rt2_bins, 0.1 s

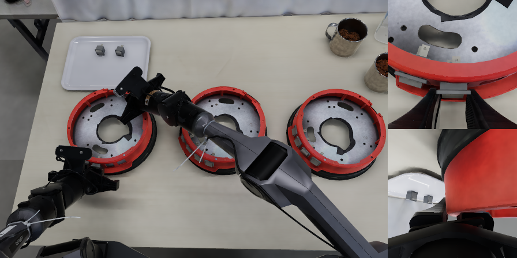R 421 256 67, 45 68 -58, -83 55 0, 13. L 205 314 57, 52 -2 -85, -9 -100 -3, 24. Camera 0 1 853, 38 8 -92, 6 -100 -7

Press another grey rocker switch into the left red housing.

0 128 128 128 128 128 128 255 128 128 128 128 127 127 212
